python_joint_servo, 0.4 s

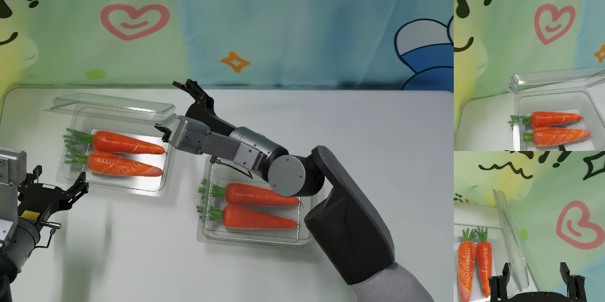R joints 26 4 -33 -87 -18 23 30, 554 129 203, 64 70 -32, 75 -48 45, 70. L joints 9 20 -20 -117 2 54 -41, 463 332 153, 78 -19 -59, -26 -97 -3, 70. Camera 174 66 988, 35 -3 -94, -8 -100 0
right.servo_j([0.451, 0.063, -0.581, -1.513, -0.312, 0.394, 0.518])
right.gripper.move(0.070)
left.servo_j([0.153, 0.345, -0.352, -2.041, 0.038, 0.936, -0.711])
left.gripper.move(0.070)

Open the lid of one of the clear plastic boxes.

right.servo_j([0.515, -0.002, -0.437, -1.340, -0.111, 0.379, 0.519])
